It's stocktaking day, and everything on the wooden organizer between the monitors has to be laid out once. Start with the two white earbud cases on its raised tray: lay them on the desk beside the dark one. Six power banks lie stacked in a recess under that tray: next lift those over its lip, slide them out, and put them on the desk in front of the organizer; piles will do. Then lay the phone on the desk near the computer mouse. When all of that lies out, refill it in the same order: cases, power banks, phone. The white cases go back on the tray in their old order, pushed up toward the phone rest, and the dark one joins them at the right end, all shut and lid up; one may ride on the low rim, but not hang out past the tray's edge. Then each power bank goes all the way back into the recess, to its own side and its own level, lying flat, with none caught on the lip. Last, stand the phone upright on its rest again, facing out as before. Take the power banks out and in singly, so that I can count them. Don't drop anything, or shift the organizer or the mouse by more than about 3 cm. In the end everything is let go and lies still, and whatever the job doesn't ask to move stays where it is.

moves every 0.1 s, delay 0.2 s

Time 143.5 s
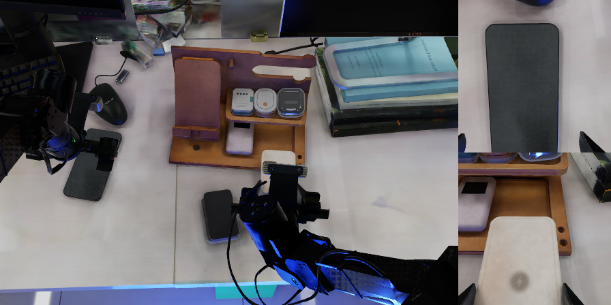C561 R528700346505550586600501494066 L436698358504597525598500482087

R500501511499500500490
R500503522498499499490
R501507531497499499490
R501510534
R501510535
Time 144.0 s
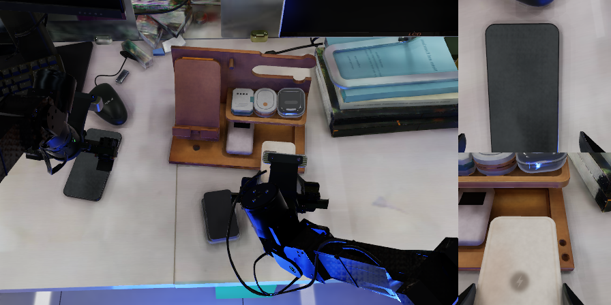C561 R529700354506551586600500493066 L436698358504597525598500482087

R501509534
R501507528500498501490
R500506523
R499506517
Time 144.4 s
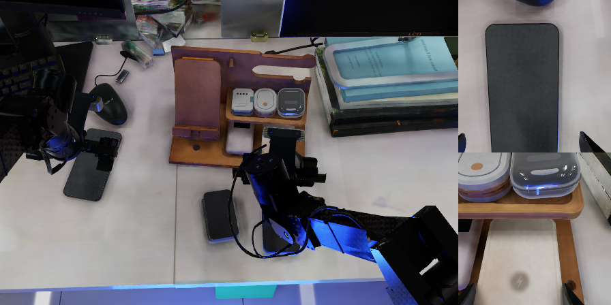C561 R530703367506551586600500493066 L436698358504597525598500482087

R498507512
R498509506
R498511502
R498507500
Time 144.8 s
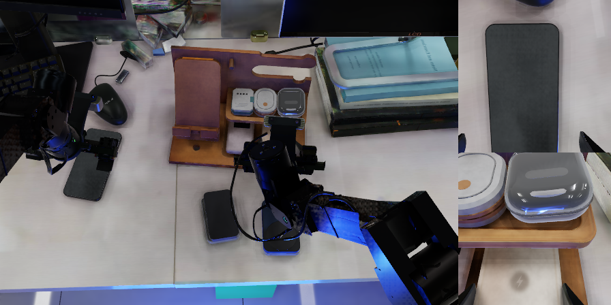C561 R530705372505551586600501493066 L436698358504597525598500482087

R498504500
R498503499500499500514
R499504499499499500507
R499504499
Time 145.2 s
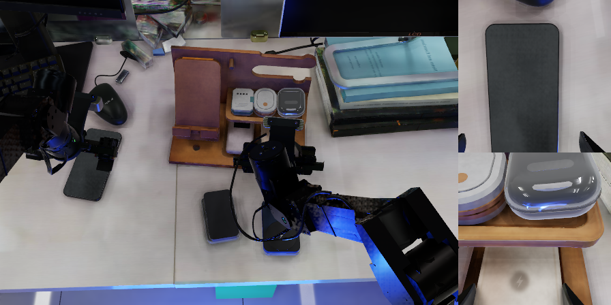C561 R530706373505551586600501494068 L436698358504597525598500482087

R500506497
R500506497
R499505498
R500504498
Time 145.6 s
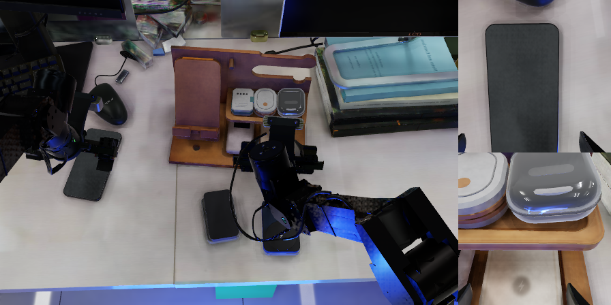C561 R530706373505550586600501494073 L436698358504597525598500482087

R501502499
R502501499500501500500
hold
hold
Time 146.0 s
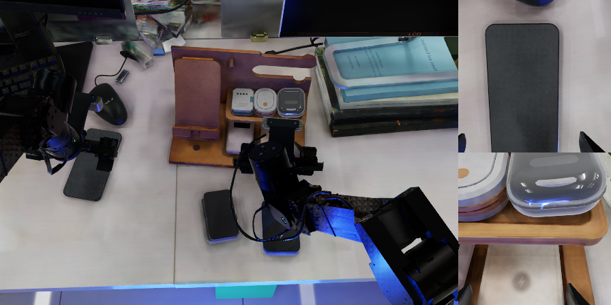C561 R530707372504552585600501494073 L436698358504597525598500482087

hold
hold
hold
hold
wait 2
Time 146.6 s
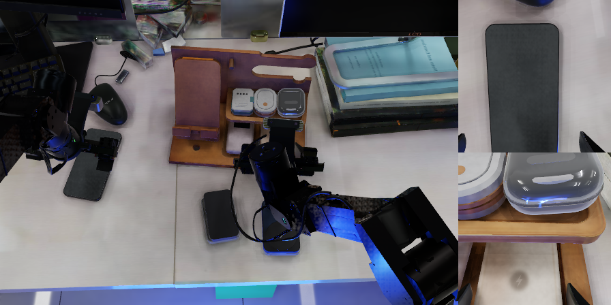C561 R530707372505552585600500494073 L436698358504597525598500482087

hold
R499495490
R499492479501501500500
R493487471
R489485469501499501500
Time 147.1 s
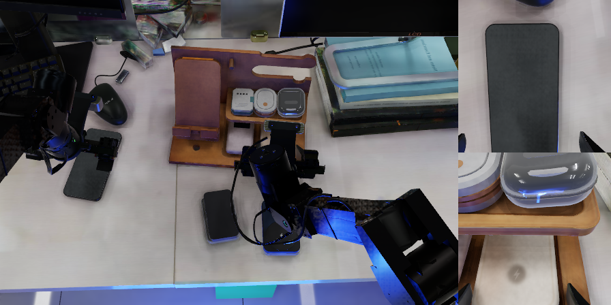C561 R530706368506551586600500493073 L436698358504597525598500482087

R482483461500496501500
R477482455500494500500
R473485451500493499500
R473490449499493499500
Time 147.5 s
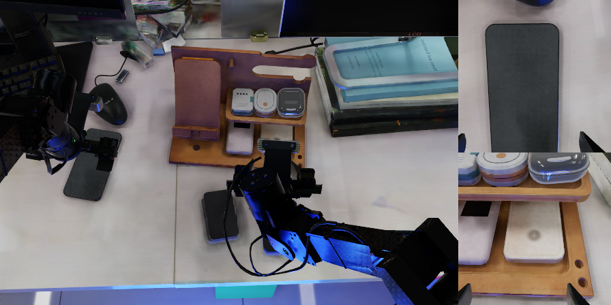C561 R523699354500550587600502499073 L436698358504597525598500482087

R473497448499493499500
R473501448499493499500
R475507450500493499500
R477509453500494500500
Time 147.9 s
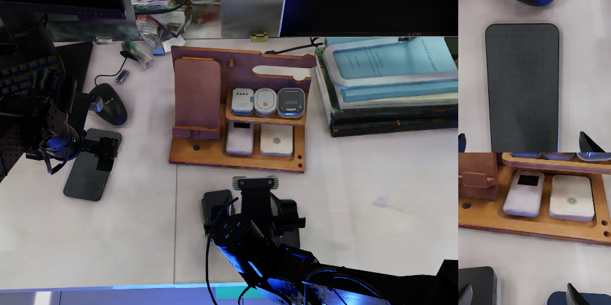C561 R512697333491550586599501510073 L436698358504597525598500482087

R483508465500496500500
R489507475
R497506488
R501503496
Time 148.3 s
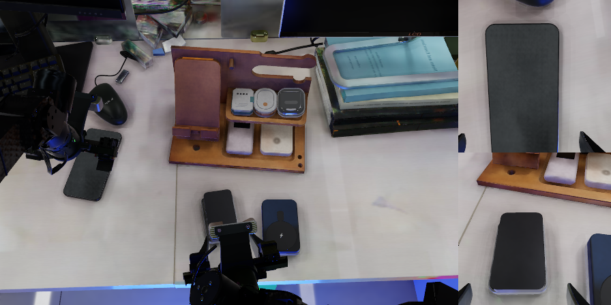C561 R504699318484550585598502518073 L436698358504597525598500482087

hold
hold
hold
R500505508500499498494
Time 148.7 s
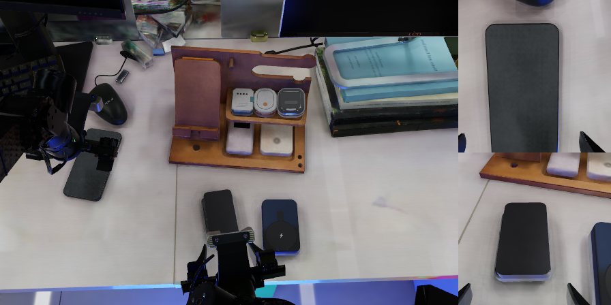C561 R504700317485550585599502517073 L436698358504597525598500482087

R498511515500498498494
R495513517
R493512516499497500500
R493509514499497501500
R493505513
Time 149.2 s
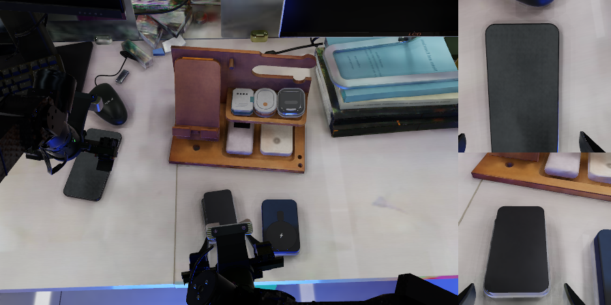C561 R504705323486550585599499517068 L436698358504597525598500482087

R494503508
R496501503
R497501501500498500466
R497501500500499500466
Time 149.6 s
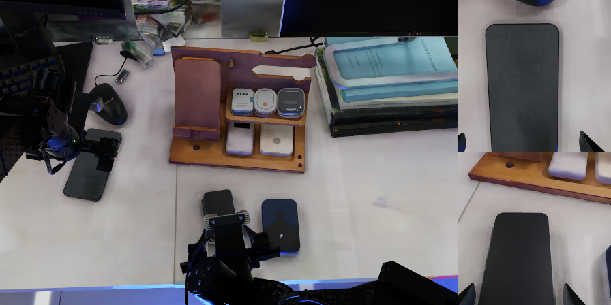C561 R503706327484550585598500518068 L436698358504597525598500482087

R498501500499499500480
R498501500499499500480
R499501499499499500480
R500493504499500500490
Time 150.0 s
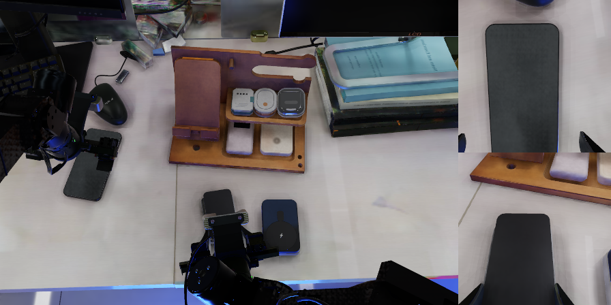C561 R502706327484550585598500518054 L436698358504597525598500482087

R502484508500502501490
R507485520501507501490
R511488530502511501490
R515492539502514500490
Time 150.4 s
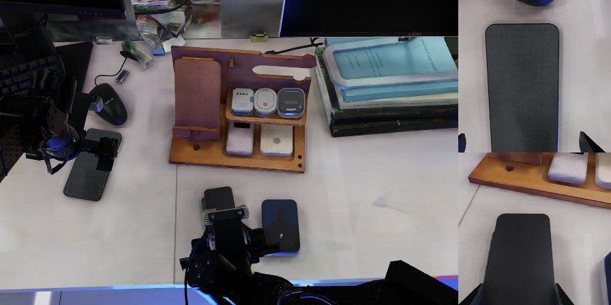C561 R503703330486551585599501516054 L436698358504597525598500482087

R517493542502516500490
R514493536502514500490
R512493526502511500490
R507495513502507500490
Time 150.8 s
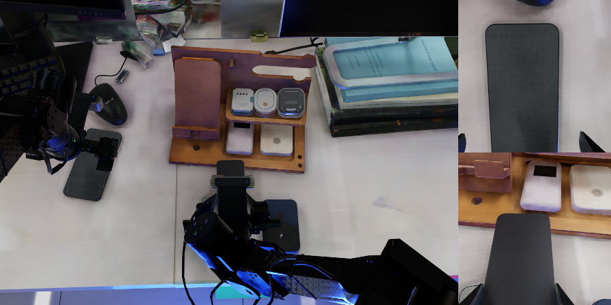C561 R507702345500551586600500499054 L436698358504597525598500482087

R504495506502504500490
R502495502502503500490
R502494502502502500490
R502494502502502500490
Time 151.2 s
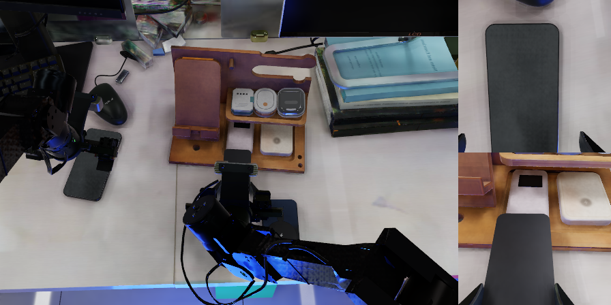C561 R508702347504552586600500495054 L436698358504597525598500482087

R502494503503502500490
R501495502
R500496502
R500498501
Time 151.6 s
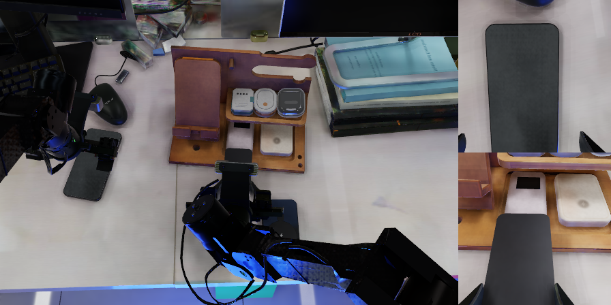C561 R509701348506550586600500494054 L436698358504597525598500482087

hold
hold
hold
hold
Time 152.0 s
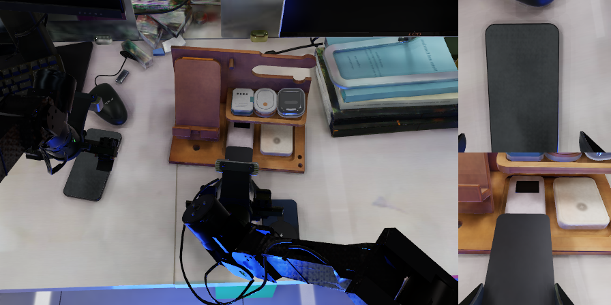C561 R509701348506550587600500493054 L436698358504597525598500482087

R500502512499499500490
R500503525
R501503536
R501503540
R499502539499497501490
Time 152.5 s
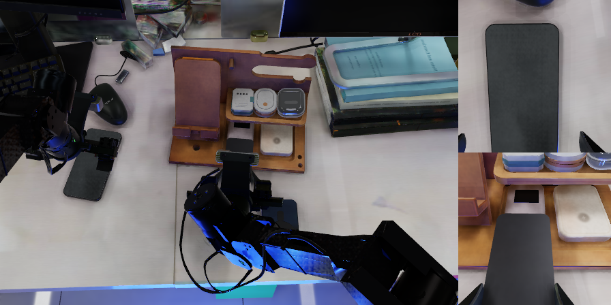C561 R510701356507549587600500492054 L436698358504597525598500482087

R499502536499497501490
R499502528499497501490
R499502522499497501490
R497505513499497501490
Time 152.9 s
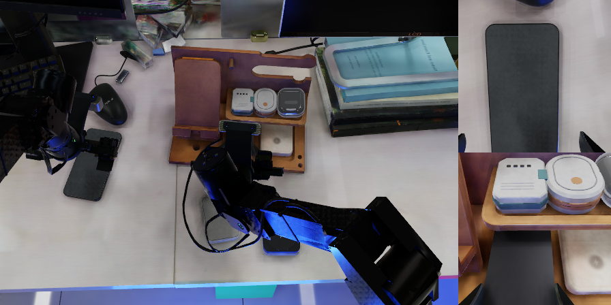C561 R511701370506549587600500492054 L436698358504597525598500482087

R496508507
R496507502
R496503501
R497501501500498501514
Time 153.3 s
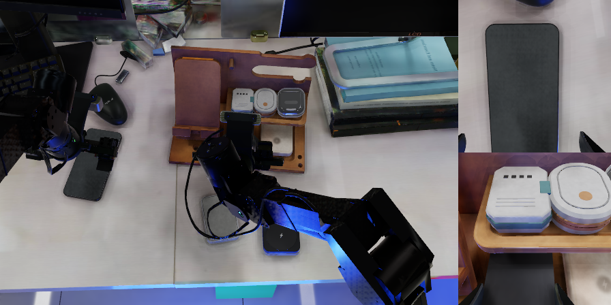C561 R511703373506550586600500493054 L436698358504597525598500482087

R497501501500498501506
R497502501
R498504499
R499504499
